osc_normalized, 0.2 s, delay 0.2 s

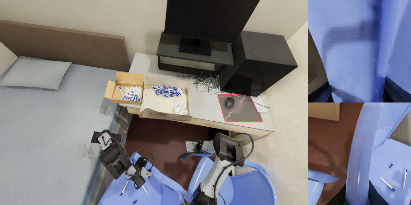R -388 -196 323, -53 22 -82, 4 97 24, 17. L -120 56 120, 43 -34 -84, -75 39 -54, 56. Camera -194 -7 1210, 48 3 -87, 10 -100 2

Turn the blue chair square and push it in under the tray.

[0.019, 0.028, 0.028, 0.077, -0.009, 0.171, 1.00, -0.027, 0.092, 0.000, -0.005, 0.030, 0.070, 0.68]
